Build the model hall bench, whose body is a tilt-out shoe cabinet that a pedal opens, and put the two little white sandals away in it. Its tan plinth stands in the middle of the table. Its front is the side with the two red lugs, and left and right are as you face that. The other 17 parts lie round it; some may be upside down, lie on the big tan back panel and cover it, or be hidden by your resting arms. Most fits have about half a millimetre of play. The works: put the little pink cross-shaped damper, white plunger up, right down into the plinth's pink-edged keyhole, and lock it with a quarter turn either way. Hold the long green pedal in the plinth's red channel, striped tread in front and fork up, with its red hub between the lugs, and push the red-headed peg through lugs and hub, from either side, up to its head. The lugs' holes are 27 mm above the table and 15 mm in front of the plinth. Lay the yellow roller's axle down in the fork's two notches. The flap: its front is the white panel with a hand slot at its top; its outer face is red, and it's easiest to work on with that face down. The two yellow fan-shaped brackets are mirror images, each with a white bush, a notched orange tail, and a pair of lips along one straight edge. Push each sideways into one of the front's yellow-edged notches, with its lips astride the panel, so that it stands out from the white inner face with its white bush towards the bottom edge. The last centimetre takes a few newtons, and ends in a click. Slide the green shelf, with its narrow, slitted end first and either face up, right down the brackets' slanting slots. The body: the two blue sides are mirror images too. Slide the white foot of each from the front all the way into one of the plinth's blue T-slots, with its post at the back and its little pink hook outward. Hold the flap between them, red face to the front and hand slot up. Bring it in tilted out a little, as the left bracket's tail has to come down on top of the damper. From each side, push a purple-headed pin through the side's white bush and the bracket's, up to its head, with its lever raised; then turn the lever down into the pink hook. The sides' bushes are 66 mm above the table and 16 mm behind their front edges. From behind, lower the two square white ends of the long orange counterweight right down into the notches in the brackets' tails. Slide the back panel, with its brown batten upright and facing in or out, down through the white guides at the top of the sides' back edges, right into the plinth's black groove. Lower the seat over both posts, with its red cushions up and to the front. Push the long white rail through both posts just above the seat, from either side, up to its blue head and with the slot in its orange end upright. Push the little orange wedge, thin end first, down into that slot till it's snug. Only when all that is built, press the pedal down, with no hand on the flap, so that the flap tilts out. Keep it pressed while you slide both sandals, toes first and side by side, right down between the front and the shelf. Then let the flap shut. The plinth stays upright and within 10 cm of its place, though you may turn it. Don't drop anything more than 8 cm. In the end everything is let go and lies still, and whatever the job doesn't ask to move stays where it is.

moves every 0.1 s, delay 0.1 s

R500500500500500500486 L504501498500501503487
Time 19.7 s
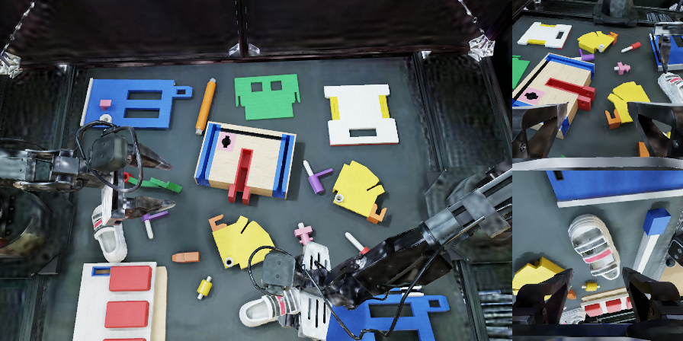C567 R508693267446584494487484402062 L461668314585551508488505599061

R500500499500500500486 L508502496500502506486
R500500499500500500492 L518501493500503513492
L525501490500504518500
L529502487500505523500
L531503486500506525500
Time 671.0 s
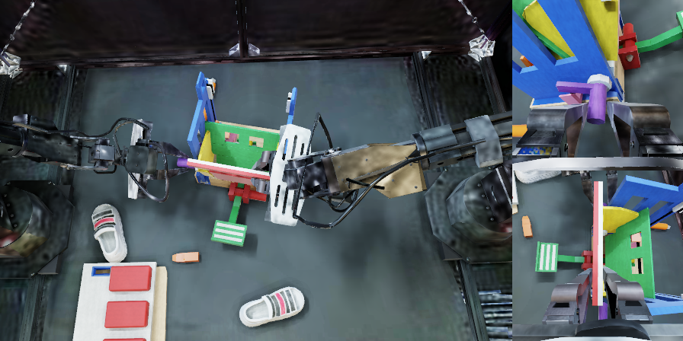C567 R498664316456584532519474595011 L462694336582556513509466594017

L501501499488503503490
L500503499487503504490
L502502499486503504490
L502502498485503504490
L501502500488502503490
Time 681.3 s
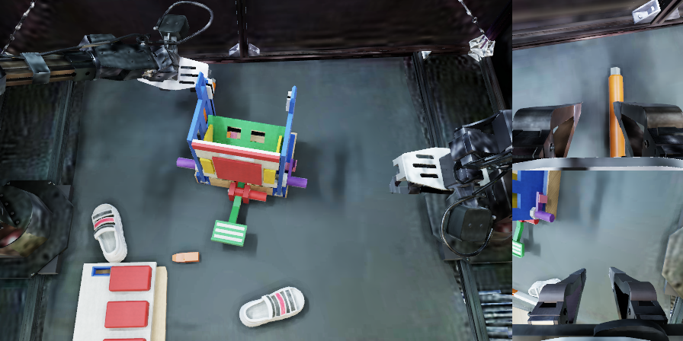C567 R560665310468595500595532506029 L461697387521588542403514519031

R502507498499500497500 L503490507503500498500
R502507498 L503490507
R502507498 L503490506
R502507498 L502490506
R502507498 L502490506
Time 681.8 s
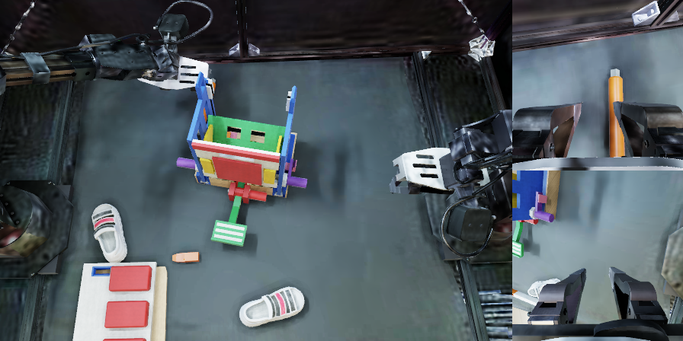C567 R560666310469595500595531506029 L461696387521588543403514519031

R502507498 L502490506
R502507498 L502491506
R502507498 L502490506
R502507498 L502491506
R502506498 L502492505
R502507498 L501494503
R502507499 L501494502
R502507498 L501494502
R502507498 L501495502
R502507498 L501495502
R502507498 L501496502
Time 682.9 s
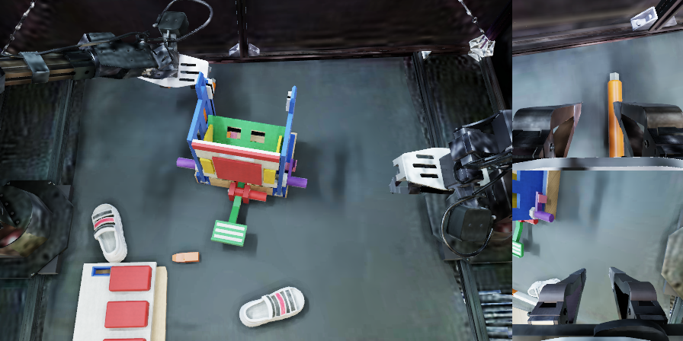C567 R560666310469595500595531506029 L461695388522587544403514519031

R502507498 L500498501
R502507498
R502506499
R501503499
R501502499
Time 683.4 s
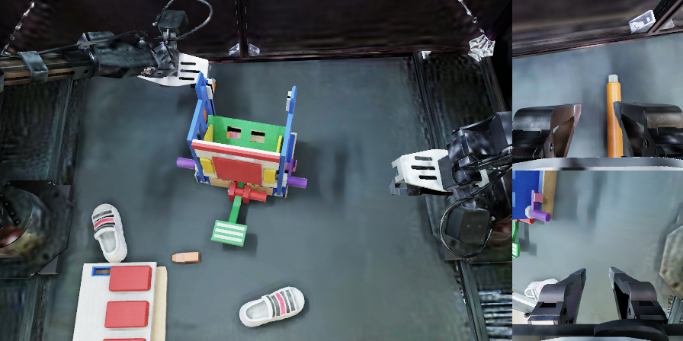C567 R561667310470596500595530506029 L461695389522587544403515519031

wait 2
L505504497499500501500
L508509494499501502500
L516513492
L521518489
L520520490
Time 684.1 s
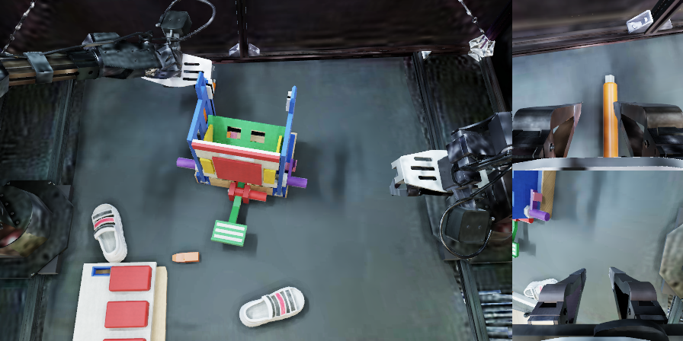C567 R561667309471596500595529506029 L464696388522587544403515518031

L515521493
L507523495
L502526493498501502500
L501524493
L500524492498501503500
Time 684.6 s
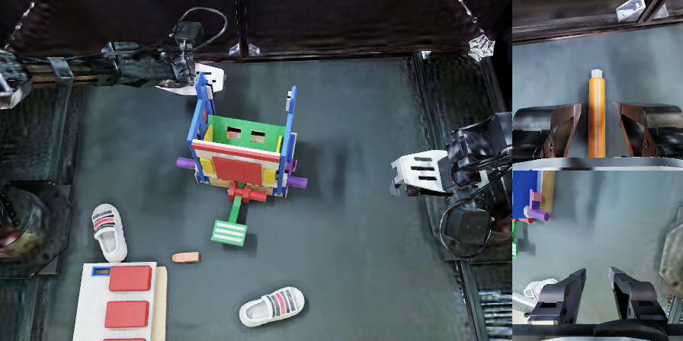C567 R561667309471596500595529506029 L469702387522587544403515518031

L499522492499502503500
L499521492499501503500
L499520491499501503500
L498517492498501503500
L498510496499501501500
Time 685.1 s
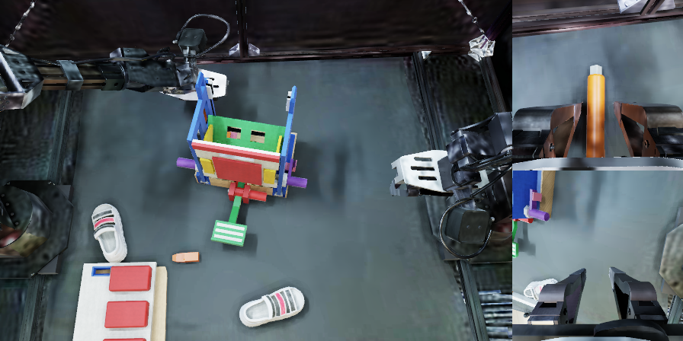C567 R561667309471596500595529506029 L470706387522587545403515518031

L498504500499500500500
L499503499
L497504499
L497505499
L497505498
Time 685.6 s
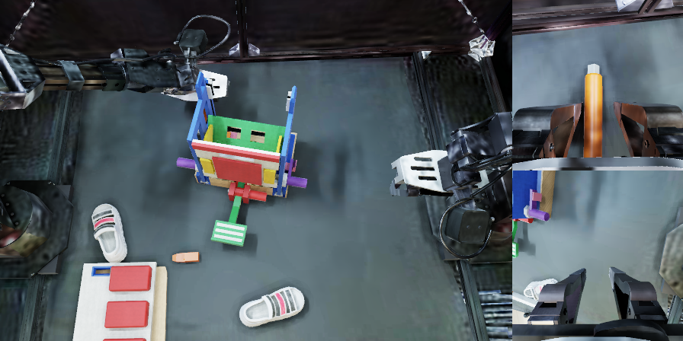C567 R561667309471596500595529506029 L470706387523587544403516518031

L497504498
L498504498
L497504499
L498504498
L498504498
L497504499
L498504498
L498504498
L497504499
L497504499
L498504498
L497504498
L497504499
L497504499
L498504498
L498504498
L498503499
L497504499
L497504498
L498504498
L498504498
L493511497499500503500
L491515494498500504500
L489518493498500505500
L490516493498500504500
L491515494498500504500
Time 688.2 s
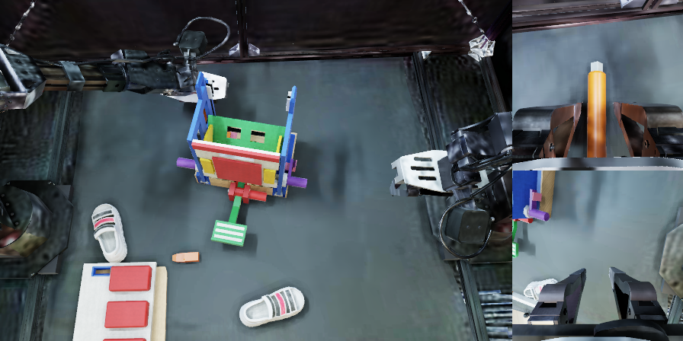C567 R561667309471596500596529506029 L469708387522587544403515518031

L493514495498500503500
L493514495
L492514495
L496508497499500501500
L500503499500500500500
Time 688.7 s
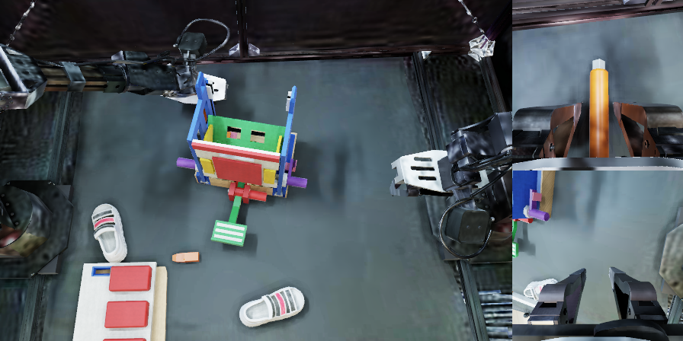C567 R561667309471596500596529506029 L469708387522587544403515519031

L499504499
L497505498
L498504498
L498504498
L498505498
L498504498
L497505498
L498505498
L498504498
L498505498
L498505499
L498505498
L498505498
L497505497
L498505498
L498504498
L497505498
L498505498
L498505498
L497505499
L498505498
L497505498
L497504499
L497505499
L497505498
L498505498499500501468
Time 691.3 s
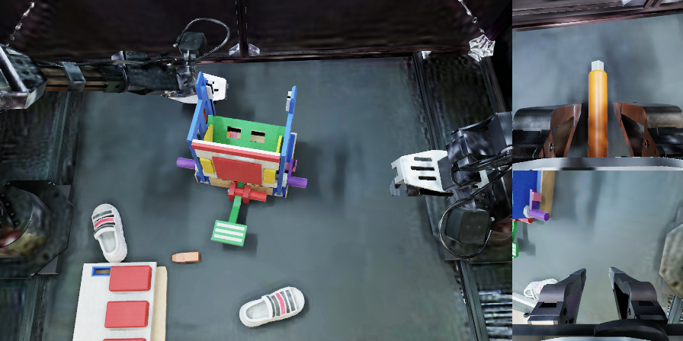C567 R561667309471596500596529506029 L469708387522587545403515519031

L497505498499500501468
L498505498499500501482
L498505498499500501482
L498505498499500501482
L498505498
L497505498
L498504498
L497505498
L498505497
L497505498
L498505498
L497505498
L497505497
L498505498
L498505498
L497504498
L498504498
L498505498
L497505498
L497505498
L498505498
L497505498
L497504498
L498505498
L498504498
L498505498
L498504498
L498505498
L498505498
L497506498
L496506498499500503490
L497496501499500502490
L499486504500500501490
L502476511
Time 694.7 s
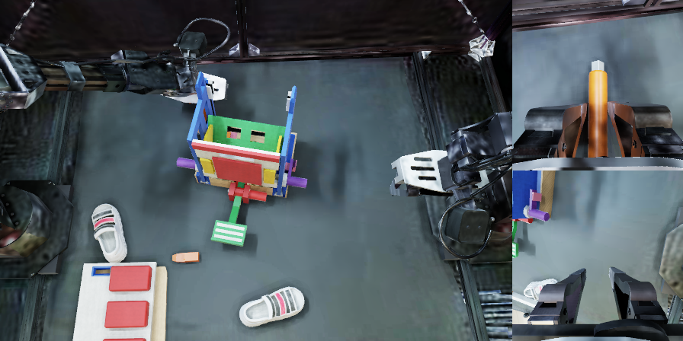C567 R561667309471596500596529506029 L469708387521587544403514519019

L506466517500499498490
L510462520497500499490
L513461519494501500490
L520463513490506499490
L527465506486510498490
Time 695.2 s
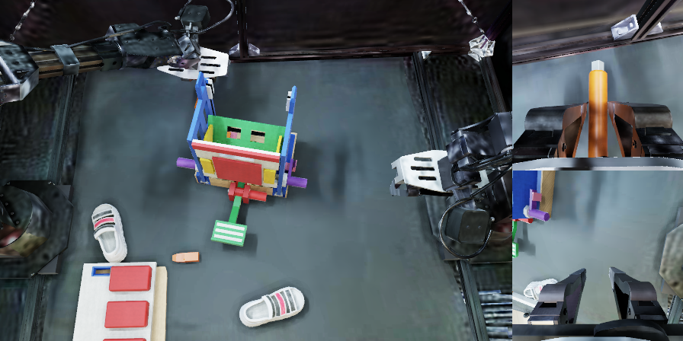C567 R561667309471596500596529506029 L471695393521590539403513521019

L536475495481516497490
L541481487479520495490
L543487479478526492490
L544489475478529489490
L500500500500500500490
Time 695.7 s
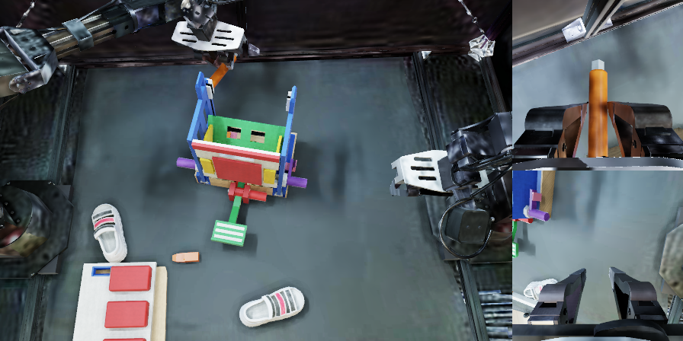C567 R561667309471596500596529506029 L481687392529595508410525535019

L500500500500500500490
L512493488496508497490
L506493494497504497490
L502498499
L501498501
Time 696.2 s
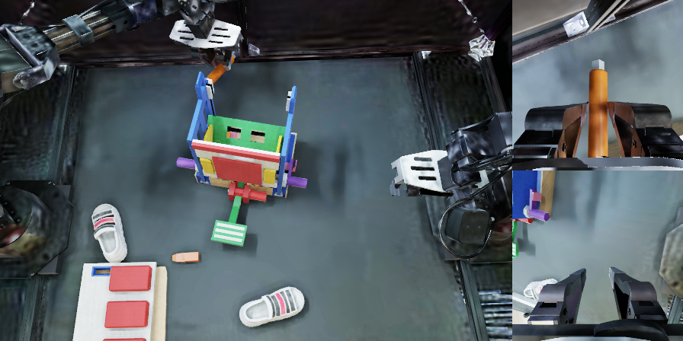C567 R561667309471596500596529506029 L480688392529596505410525535019

L502498500
L502499500
L502499500
hold
hold
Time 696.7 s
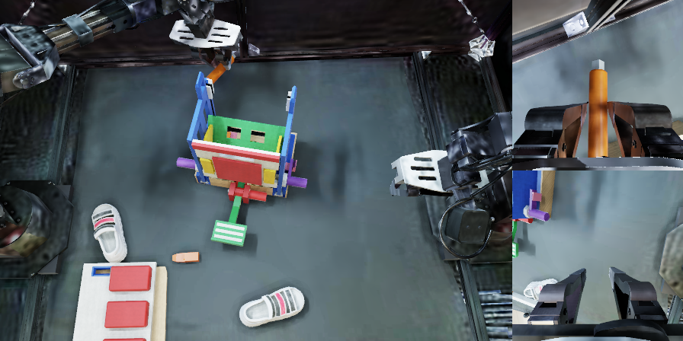C567 R561667309471596500596529506029 L480687392530595505410526535019

L503501498500502500490
L506503493499504500490
L511500491499508499490
L516498489499511498490
L520495486499513496490
L526495482499516495490
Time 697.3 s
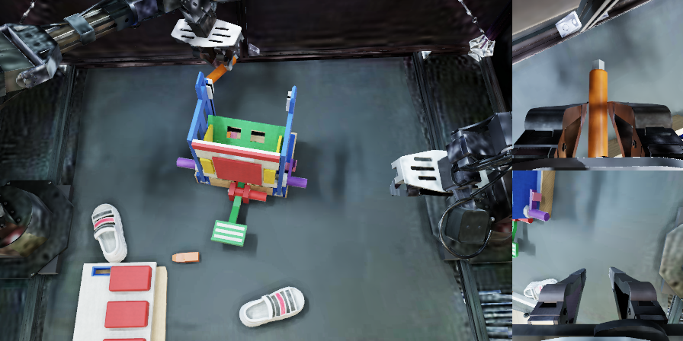C567 R561667309471596500596529506029 L481687392531595502413528540019

L532495476499520494490
L537493470500522493490
L544493463500525491490
L550495456500529490490
L500500500500500500490
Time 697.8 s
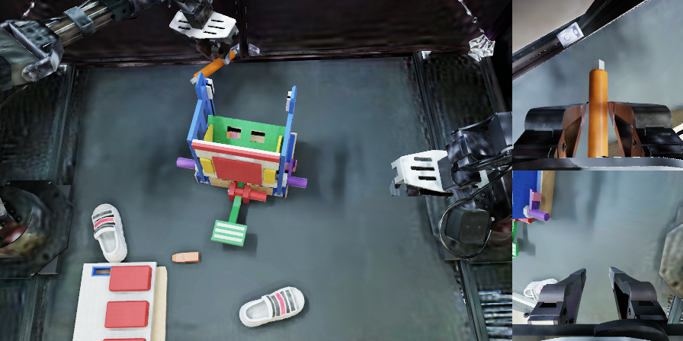C567 R561667309471596500596529506029 L480687396535594496418532547019

L500500500500500500490
L505495496500505497490
L505495495500504498490
L503497497
L503496497
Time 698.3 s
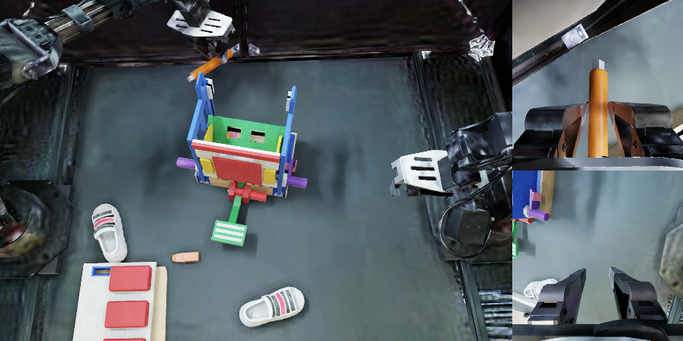C567 R561667309471596500596529506029 L478688397535594496418533547019

L503497497
L500497495
L497497492499501500490
L494493489499503499490
L490488487499504498490
L488483486499505497490
L486483487499505497490
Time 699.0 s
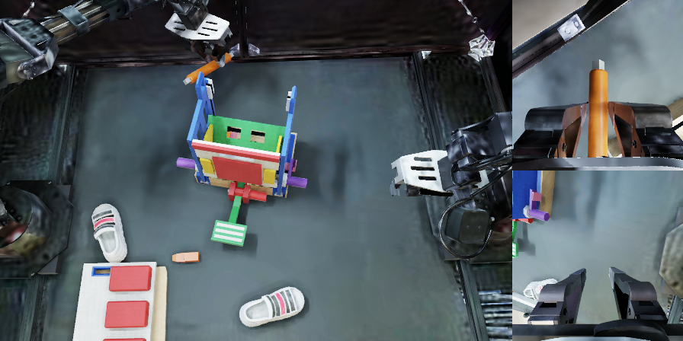C567 R561667309471596500596529506029 L476687394535593493421534551019

L484484487499506498490
L484483486499506497490
L483482484499507497490
L481481483499508497490
L478478481499511498490
